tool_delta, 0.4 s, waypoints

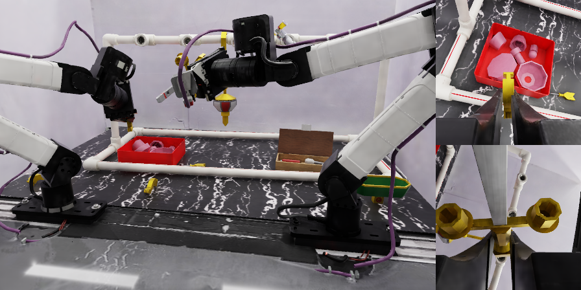R -44 67 764, -77 10 63, -26 -95 -16, 20. L -252 209 892, -1 34 94, 98 -16 7, 12. Camera 383, 0 31 95, 100 0 0

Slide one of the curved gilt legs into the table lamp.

R500500500500500500485 L562582474453543544488
